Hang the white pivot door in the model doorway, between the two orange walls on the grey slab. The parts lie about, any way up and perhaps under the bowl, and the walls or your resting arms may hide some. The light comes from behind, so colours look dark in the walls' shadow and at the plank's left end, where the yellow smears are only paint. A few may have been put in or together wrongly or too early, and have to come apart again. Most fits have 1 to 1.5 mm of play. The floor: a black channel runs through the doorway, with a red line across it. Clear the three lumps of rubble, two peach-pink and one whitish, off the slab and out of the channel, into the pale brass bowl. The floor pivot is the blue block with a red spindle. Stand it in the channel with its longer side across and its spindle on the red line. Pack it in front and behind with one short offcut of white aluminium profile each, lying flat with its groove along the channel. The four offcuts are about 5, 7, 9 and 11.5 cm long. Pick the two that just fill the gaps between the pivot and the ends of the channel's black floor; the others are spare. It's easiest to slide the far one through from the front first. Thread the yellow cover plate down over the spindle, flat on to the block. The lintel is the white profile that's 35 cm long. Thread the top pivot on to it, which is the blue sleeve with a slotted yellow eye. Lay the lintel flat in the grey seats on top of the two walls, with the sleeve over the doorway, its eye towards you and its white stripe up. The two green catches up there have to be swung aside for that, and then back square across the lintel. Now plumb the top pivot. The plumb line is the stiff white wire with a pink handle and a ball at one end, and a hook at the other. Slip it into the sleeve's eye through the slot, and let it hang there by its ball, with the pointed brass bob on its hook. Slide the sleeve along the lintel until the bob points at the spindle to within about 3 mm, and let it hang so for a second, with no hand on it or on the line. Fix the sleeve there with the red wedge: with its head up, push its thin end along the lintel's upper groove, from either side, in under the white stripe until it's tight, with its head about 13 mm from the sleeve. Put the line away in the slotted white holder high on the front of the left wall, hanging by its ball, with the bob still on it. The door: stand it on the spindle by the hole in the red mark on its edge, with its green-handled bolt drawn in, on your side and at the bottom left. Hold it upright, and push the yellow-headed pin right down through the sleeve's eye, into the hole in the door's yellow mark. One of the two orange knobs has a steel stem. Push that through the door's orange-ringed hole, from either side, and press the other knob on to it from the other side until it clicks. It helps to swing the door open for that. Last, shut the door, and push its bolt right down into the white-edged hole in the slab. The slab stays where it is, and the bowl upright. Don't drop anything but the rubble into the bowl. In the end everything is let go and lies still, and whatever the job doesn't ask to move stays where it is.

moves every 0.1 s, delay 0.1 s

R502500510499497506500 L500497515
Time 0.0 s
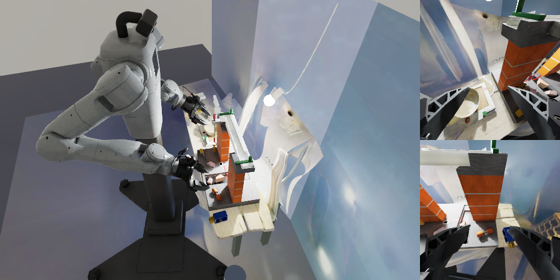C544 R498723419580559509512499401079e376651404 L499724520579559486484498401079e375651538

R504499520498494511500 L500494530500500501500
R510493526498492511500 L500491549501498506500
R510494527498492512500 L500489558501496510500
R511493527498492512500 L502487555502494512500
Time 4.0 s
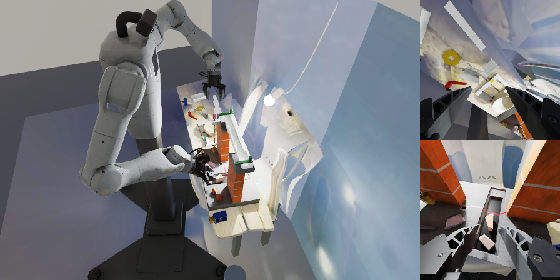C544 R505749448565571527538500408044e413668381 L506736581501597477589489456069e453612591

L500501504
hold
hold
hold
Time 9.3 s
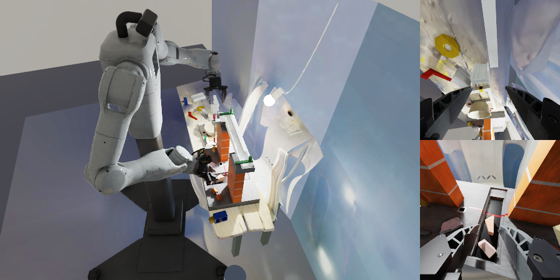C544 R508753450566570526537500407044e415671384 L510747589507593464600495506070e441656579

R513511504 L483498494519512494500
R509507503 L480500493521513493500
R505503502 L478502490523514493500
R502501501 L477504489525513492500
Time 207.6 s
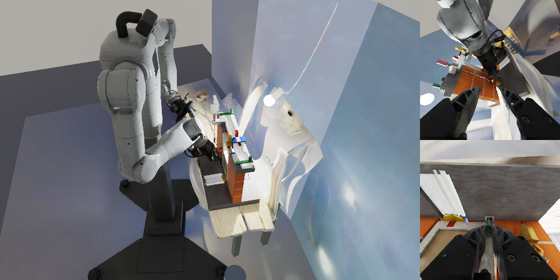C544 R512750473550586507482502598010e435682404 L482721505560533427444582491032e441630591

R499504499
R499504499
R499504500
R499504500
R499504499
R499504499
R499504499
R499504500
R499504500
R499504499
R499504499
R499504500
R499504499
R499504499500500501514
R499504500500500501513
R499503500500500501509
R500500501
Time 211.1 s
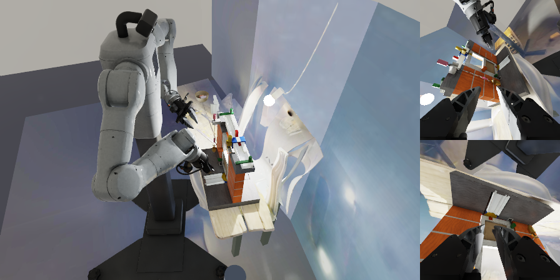C544 R503731442545587522452502588021e434653362 L482721505560533427444582491032e441630591

hold
hold
hold
hold
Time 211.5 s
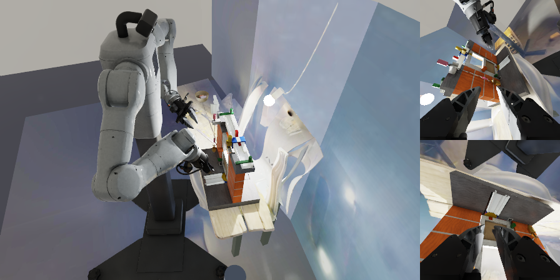C544 R503731442545587522452502588021e434653362 L482721505560533427444582491032e441630591

hold
hold
hold
hold
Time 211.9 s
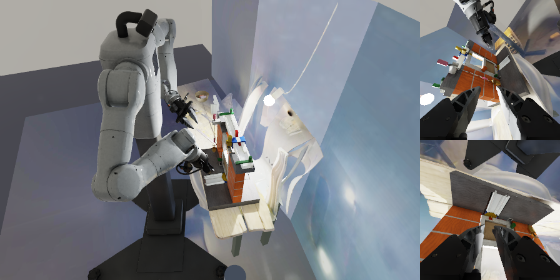C544 R503731442545587522452502588021e434653362 L482721505560533427444582491032e441630591

done
